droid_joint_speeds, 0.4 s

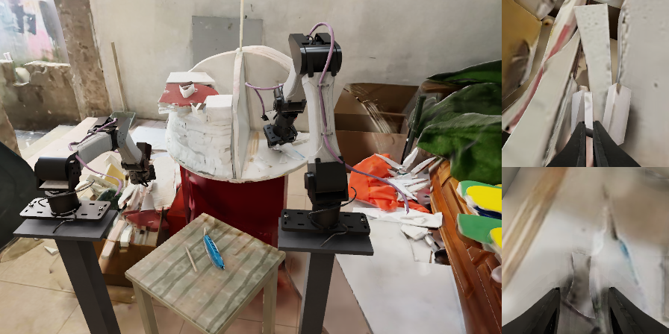R joints 13 122 66 -2 -5 -14, 461 -191 582, 50 20 -84, 46 -89 6, 36. L joints 2 191 129 15 -16 -16, 603 376 315, 64 30 -71, 42 -91 -1, 4. Camera -647 -187 1158, 85 6 -52, 7 -100 0

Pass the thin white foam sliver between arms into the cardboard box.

[0.00, 0.00, 0.00, 0.00, 0.00, 0.00, 0.59, 0.00, 0.00, 0.00, 0.00, 0.00, 0.00, 1.00]
